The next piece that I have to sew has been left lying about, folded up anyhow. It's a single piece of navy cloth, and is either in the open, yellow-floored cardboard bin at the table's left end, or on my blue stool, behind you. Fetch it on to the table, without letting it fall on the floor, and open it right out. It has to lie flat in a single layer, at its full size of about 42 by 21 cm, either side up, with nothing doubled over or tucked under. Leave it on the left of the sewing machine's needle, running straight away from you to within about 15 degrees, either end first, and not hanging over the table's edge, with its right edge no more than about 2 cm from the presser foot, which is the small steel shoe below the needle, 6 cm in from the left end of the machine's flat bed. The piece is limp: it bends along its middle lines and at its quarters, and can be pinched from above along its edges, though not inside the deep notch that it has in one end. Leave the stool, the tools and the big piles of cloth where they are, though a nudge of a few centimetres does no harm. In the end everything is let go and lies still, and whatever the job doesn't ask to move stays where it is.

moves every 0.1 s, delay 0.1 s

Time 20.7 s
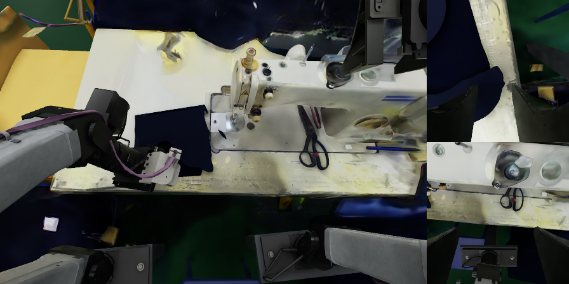C568 R563564311495589545600501509087 L467633281550586490480501402040

L498509492498502502500
L498509491498501502500
L498509491498501502500
L498507493498501502500
L499505494
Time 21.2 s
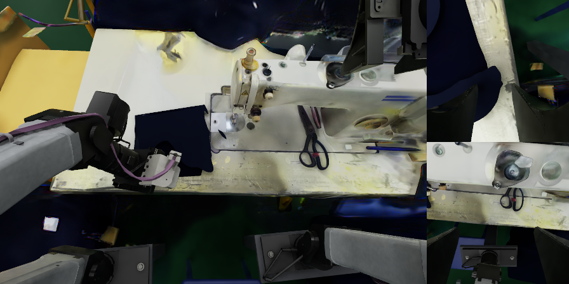C568 R563564311495589545600501509087 L466635281549587490480501402040

L499504495
L499503496
L499502497
L500501498
hold
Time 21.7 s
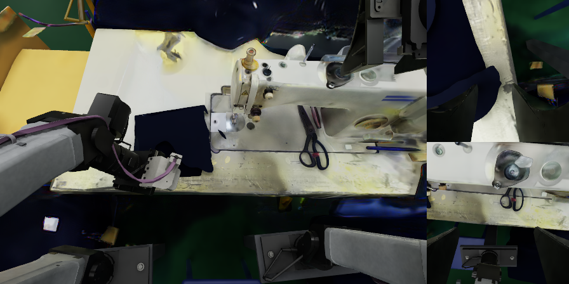C568 R563564311495589545600501509087 L466635280548587490479500402040

hold
hold
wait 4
L499498498
L499495496
L499495496
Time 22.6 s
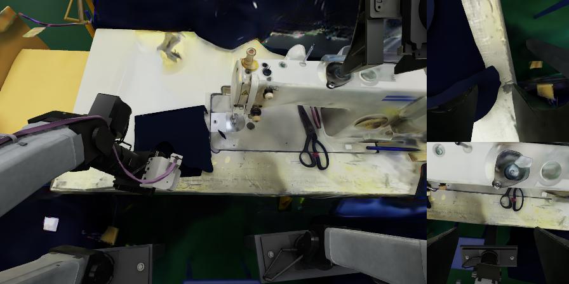C568 R563564311495589545600501509087 L466636280548587489479500402040

L500495499
L500495501501500499491
L500495501501500499491
L500495501501500499486
L500495502502500499490
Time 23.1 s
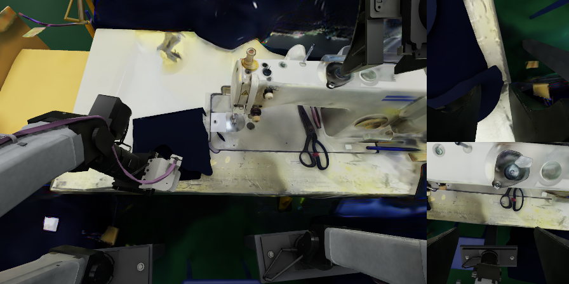C568 R563564311495589545600501509087 L466635278547587487479497402028

L500496503502499499487
L500496504502499499491
L501497505502500499489
L501498504502500499493
L501497504502500499488
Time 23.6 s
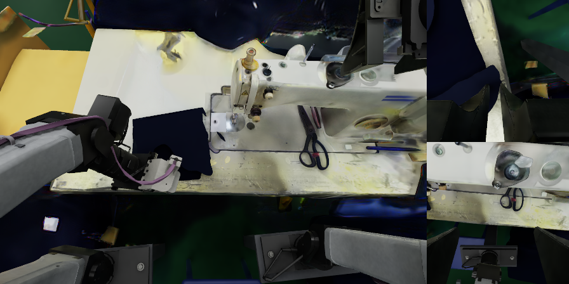C568 R563564311495589545600501509087 L466635278547587487479497402012

L501497504502500499490
L501498504502500499491
L501498503501500499491
L501499503501500499491
L501499503
L501499502
L501499502
L501499501
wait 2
L500483505500497496491
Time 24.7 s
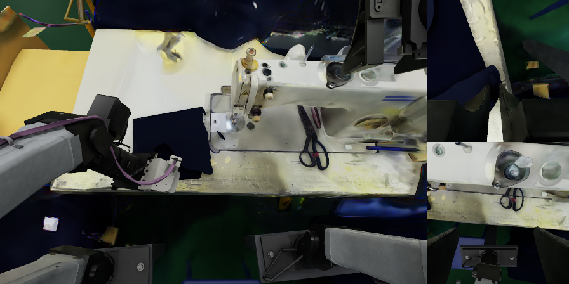C568 R563564311495589545600501509087 L466635278548587487478498402010

L499468510499495492491
L499453518500493488491
L500448522500493486491
L499446528501492485491
L498446534501492485491
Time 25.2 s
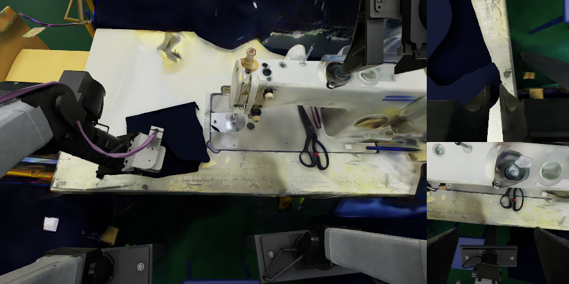C568 R563564311495589545600501509087 L464616284561579492489499401010

L496451541500492486491
L495454546499492486491
L493460552499490488491
L492465555500489489491
L491474559499487491491
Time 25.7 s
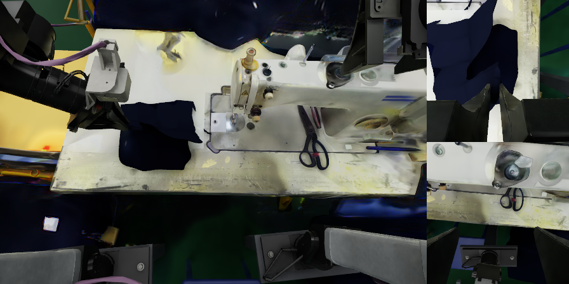C568 R563564311495589545600501509087 L460595305573569504502503400010

L490480560496485492491
L489488562494483493491
L487495562493482493491
L487504563494481496491
L486511565494481499491
